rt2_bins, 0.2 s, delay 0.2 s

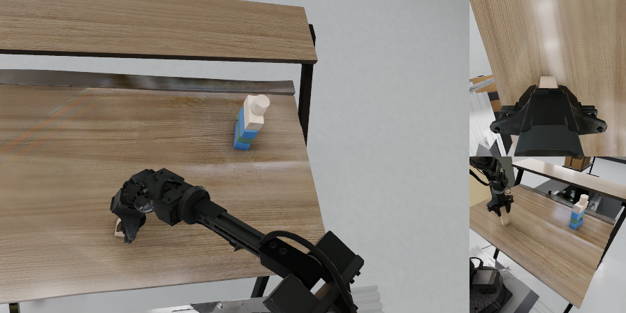R 220 191 72, 3 19 -98, 98 -18 0, 28. Camera -2 249 797, 40 -31 -86, -13 -95 28

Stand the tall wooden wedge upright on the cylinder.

0 138 110 145 127 130 107 182
